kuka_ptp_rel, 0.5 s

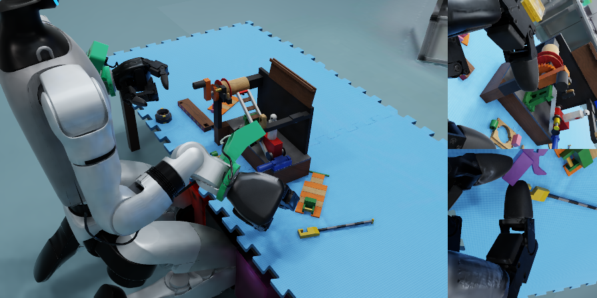R joints 1 -12 10 -16 -31 73 -27, 295 -232 63, 46 17 -87, 59 -79 16, 10, tips 8 78 123, 5 97 116, -42 46 51. L joints 20 52 -23 -11 -21 -27 15, 214 108 154, 10 -98 -18, -92 -2 -40, 51, tips -8 -57 130, -9 -116 125, -46 -48 60. Camera -94 -681 655, 41 67 -62, 85 -53 0

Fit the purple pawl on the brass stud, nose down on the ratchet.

R: PTP_REL {A1 -4.20, A2 -6.21, A3 9.65, A4 -3.38, A5 -6.67, A6 -3.25, A7 -1.98}
R: GRIP(0.0)
L: GRIP(57.3)
